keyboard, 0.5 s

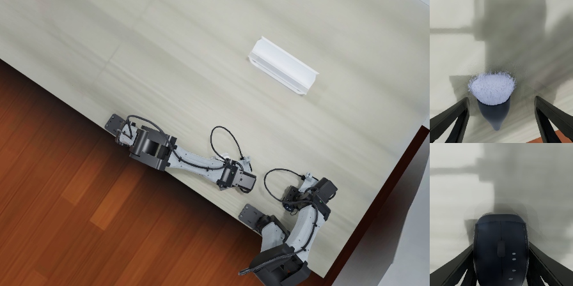R 306 1138 -152, -1 100 -1, 87 0 -49, 51. L 36 1134 -48, 0 100 0, 30 0 -95, 80. Camera 1157, 0 100 5, 100 0 0

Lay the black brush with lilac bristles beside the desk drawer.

R> d1 x41 L> x1
